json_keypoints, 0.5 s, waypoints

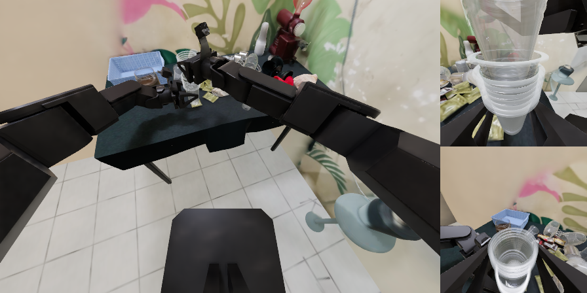R 695 132 218, 64 76 -9, 76 -64 -2, 68. L 692 130 99, 31 -95 -7, -95 -31 0, 53. Base. Camera 219 26 454, 51 -1 -86, 0 -100 1
{"right": {"points": [618.0, 40.8, 229.5, 661.3, 160.6, 219.1, 728.3, 104.1, 217.3]}, "left": {"points": [655.3, 243.9, 106.9, 657.9, 118.8, 99.0, 726.9, 141.3, 98.9]}, "base": [0.0, 0.0, 0.000]}

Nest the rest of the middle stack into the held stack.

{"right": {"points": [617.9, 40.5, 212.1, 663.2, 158.5, 201.7, 725.8, 105.9, 199.9]}, "left": {"points": [655.3, 244.1, 106.8, 660.8, 119.9, 99.0, 724.0, 140.6, 99.0]}}
